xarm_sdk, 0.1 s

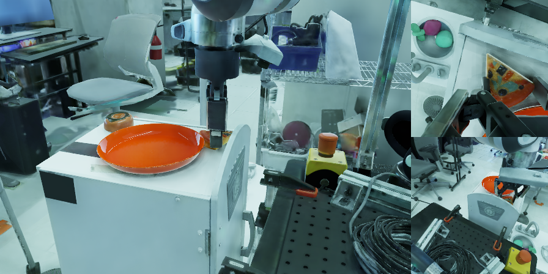R 452 -80 14, 0 0 -100, -36 93 0, 56. Camera 242 476 278, 35 -84 -41, -92 -38 0
arm.set_servo_cartesian([452.0, -80.1, 14.1, 180.0, 0.2, -159.0])
arm.set_gripper_position(536)

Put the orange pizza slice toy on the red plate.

arm.set_servo_cartesian([451.4, -79.5, 14.1, 180.0, 0.1, -159.5])
arm.set_gripper_position(155)
